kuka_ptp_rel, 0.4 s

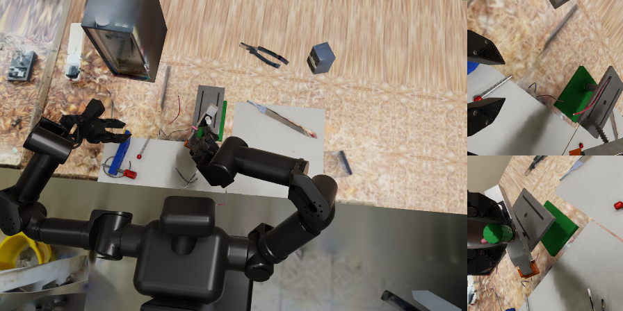R joints 29 -149 -68 -125 18 -30 51, 390 18 243, 61 25 -75, -60 77 -23, 29. L joints 2 81 34 -126 60 75 -52, 393 316 154, 32 -53 -79, -77 -63 11, 48. Camera -20 -146 1445, 28 3 -96, 13 -99 0

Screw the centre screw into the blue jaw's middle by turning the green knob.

R: PTP_REL {A1 1.23, A2 2.01, A3 -1.22, A4 -0.77, A5 8.37, A6 -4.41, A7 -6.42}
R: GRIP(0.0)
L: PTP_REL {A1 -1.87, A2 7.83, A3 -4.46, A4 3.49, A5 11.98, A6 2.92, A7 9.67}
L: GRIP(49.5)
